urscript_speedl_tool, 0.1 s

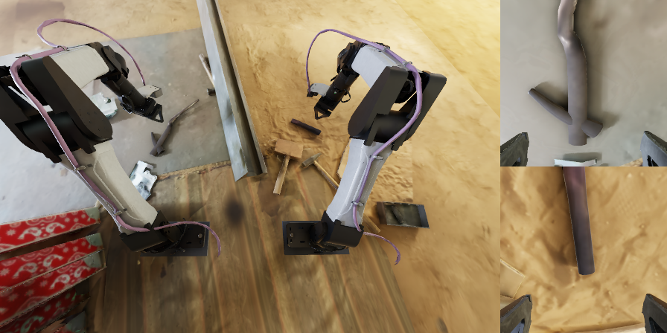R 322 530 430, 1 100 2, 60 -3 80, 72. L -391 519 381, 1 100 3, 94 1 -35, 72. Camera 655, 2 95 31, 100 -2 0

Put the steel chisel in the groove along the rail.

speedl(in_tool([0.003, 0.012, 0.044, 0.00, -0.05, -0.10]), a=5) # right
rq_move(53) # right
speedl(in_tool([0.010, -0.010, 0.046, -0.04, 0.00, 0.01]), a=5) # left
rq_move(51) # left
